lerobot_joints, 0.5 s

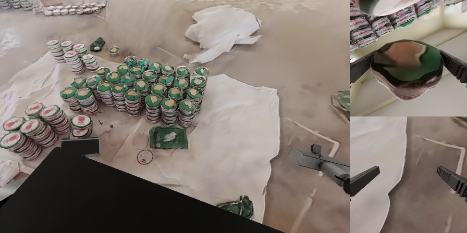R joints 113 -78 -87 -76 16 52 -9, 657 -386 162, 75 1 -67, 2 -100 1, 92. L joints -62 -70 113 -80 -69 -74 -117, 439 630 182, 82 56 15, -57 73 38, 86. Torso joints 16. Base. Head 20 52. Camera 142 23 848, 58 22 -79, 34 -94 -1
{"right_j1.pos": 112.7, "right_j2.pos": -78.1, "right_j3.pos": -86.6, "right_j4.pos": -76.4, "right_j5.pos": 16.2, "right_j6.pos": 52.1, "right_j7.pos": -9.4, "right_grip.pos": 100, "left_j1.pos": -62.4, "left_j2.pos": -70.0, "left_j3.pos": 113.1, "left_j4.pos": -79.8, "left_j5.pos": -69.1, "left_j6.pos": -74.4, "left_j7.pos": -117.1, "left_grip.pos": 94, "t1.pos": 16.5, "forward.pos": 0.0, "left.pos": 0.0, "turn_left.pos": 0.0, "pan.pos": 20.0, "tilt.pos": 52.0}

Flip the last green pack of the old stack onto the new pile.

{"right_j1.pos": 112.7, "right_j2.pos": -78.1, "right_j3.pos": -86.6, "right_j4.pos": -76.4, "right_j5.pos": 16.2, "right_j6.pos": 52.1, "right_j7.pos": -9.4, "right_grip.pos": 100, "left_j1.pos": -71.7, "left_j2.pos": -74.4, "left_j3.pos": 114.3, "left_j4.pos": -57.4, "left_j5.pos": -67.5, "left_j6.pos": -82.9, "left_j7.pos": -150.7, "left_grip.pos": 50, "t1.pos": 16.5, "forward.pos": 0.0, "left.pos": 0.0, "turn_left.pos": 0.0, "pan.pos": 19.8, "tilt.pos": 51.9}
